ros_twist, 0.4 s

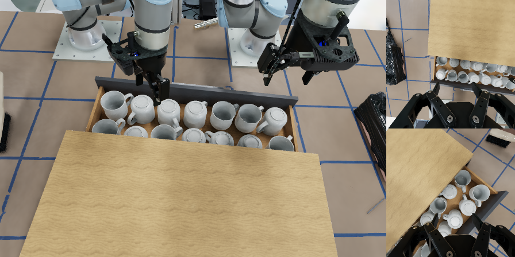R 448 -67 223, 15 -12 -98, -80 -60 -5, 88. L 512 257 369, 0 2 -100, 5 -100 -2, 88. Camera 878 14 795, -49 7 -87, 2 100 7

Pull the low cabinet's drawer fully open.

right_twist: {linear: {x: -0.133, y: 0.128, z: -0.063}, angular: {x: 0.16, y: -0.22, z: -0.53}}
right_gripper: {position: 0.088}
left_twist: {linear: {x: 0.000, y: 0.000, z: 0.000}, angular: {x: 0.00, y: 0.00, z: 0.00}}
left_gripper: {position: 0.088}
